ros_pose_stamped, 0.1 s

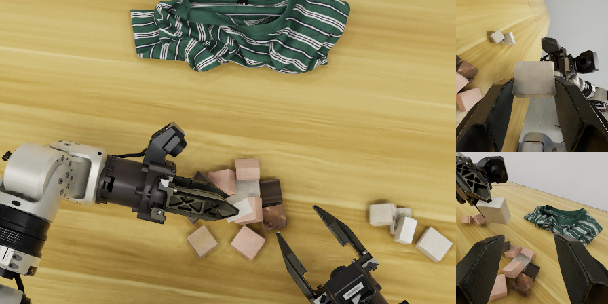R 234 -77 146, 73 69 -3, 68 -71 18, 45. L 246 7 146, -2 -98 -20, -46 -17 87, 33. Camera 93 -19 774, 32 5 -95, 16 -99 0
right_pose: {position: {x: 0.2340, y: -0.0767, z: 0.1457}, orientation: {x: -0.642, y: -0.323, z: -0.666, w: 0.199}}
right_gripper: {position: 0.0446}
left_pose: {position: {x: 0.2457, y: 0.0069, z: 0.1460}, orientation: {x: 0.752, y: -0.190, z: 0.142, w: 0.615}}
left_gripper: {position: 0.0334}

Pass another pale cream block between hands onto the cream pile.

right_pose: {position: {x: 0.2269, y: -0.0605, z: 0.1505}, orientation: {x: -0.615, y: -0.304, z: -0.696, w: 0.211}}
right_gripper: {position: 0.0448}
left_pose: {position: {x: 0.2503, y: 0.0063, z: 0.1565}, orientation: {x: 0.734, y: -0.144, z: 0.128, w: 0.652}}
left_gripper: {position: 0.0000}
